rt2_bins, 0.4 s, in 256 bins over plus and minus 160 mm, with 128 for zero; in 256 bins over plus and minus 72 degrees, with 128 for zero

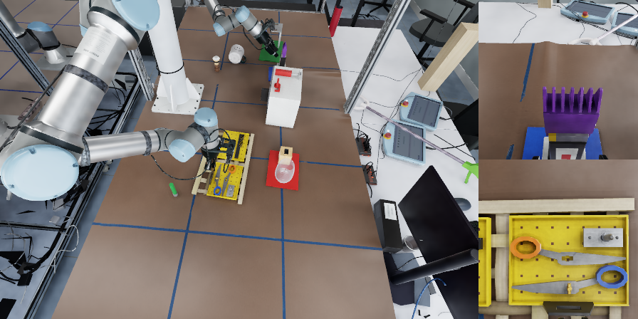R 276 -549 114, 0 1 -100, -10 -99 -1, 19. L 556 286 157, 71 0 -70, 1 -100 2, 59. Camera 422 -1125 1014, -3 57 -82, 100 8 1

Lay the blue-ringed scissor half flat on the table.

0 135 127 88 128 128 128 198 128 128 128 128 128 128 84
